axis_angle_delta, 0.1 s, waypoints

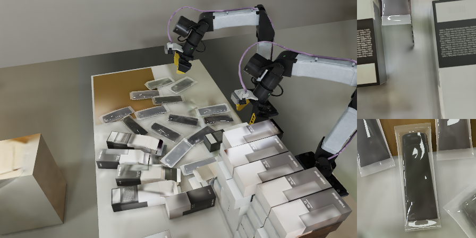R 396 -373 201, 47 -7 -88, -14 -99 0, 73. L 245 18 195, 45 1 -89, 3 -100 0, 88. Camera 698 656 859, -21 -71 -68, -96 28 0

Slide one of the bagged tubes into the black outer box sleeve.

right position: 0.3 -0.1 0.5; rotation: 0.57 -0.81 -0.15 1.1; gripper: 7.2
left position: 4.4 -4.4 -6.5; rotation: 0.19 -0.94 0.27 3.7; gripper: 8.8
